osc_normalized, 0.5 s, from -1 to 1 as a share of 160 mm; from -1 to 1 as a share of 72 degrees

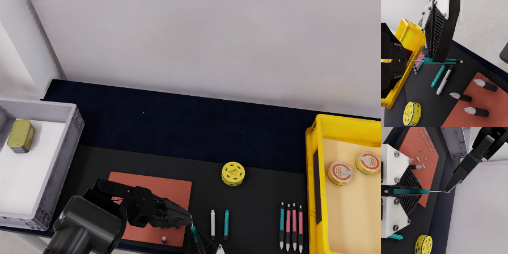R 421 12 88, 84 48 -24, 49 -87 -1, 10. L 447 38 154, 14 -79 -59, 85 40 -34, 4. Camera 167 -16 1001, 54 9 -83, 16 -99 0

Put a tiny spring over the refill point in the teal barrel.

[0.001, 0.000, 0.002, 0.000, 0.000, 0.000, 1.00, -0.016, -0.009, -0.048, 0.000, 0.000, 0.000, 0.98]
